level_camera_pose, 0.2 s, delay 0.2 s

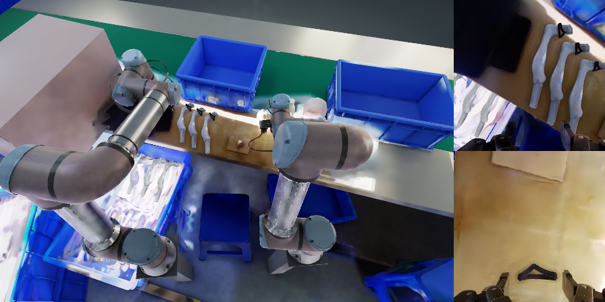R 249 1029 698, 10 99 -1, 6 0 100, 65. L -288 828 735, 15 99 5, 95 -16 27, 56. Camera 1066, -1 85 53, 100 1 0
R562757425510599499506500600065 L428707434515599505595484527056

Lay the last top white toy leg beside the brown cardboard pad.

L386735431513599504595487527056
